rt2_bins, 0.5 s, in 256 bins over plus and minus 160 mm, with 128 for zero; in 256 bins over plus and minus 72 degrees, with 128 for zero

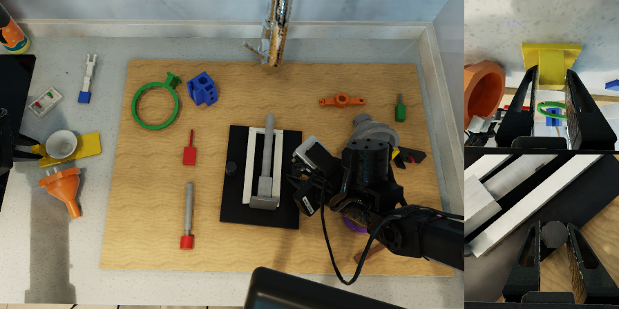R 429 -1 42, 38 60 -71, 85 -53 0, 20. L 348 506 34, 28 -43 -86, 85 52 2, 20. Camera 194 62 706, 34 10 -93, 27 -96 0

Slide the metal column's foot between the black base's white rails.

0 128 128 128 128 128 128 239 130 128 128 128 127 128 238
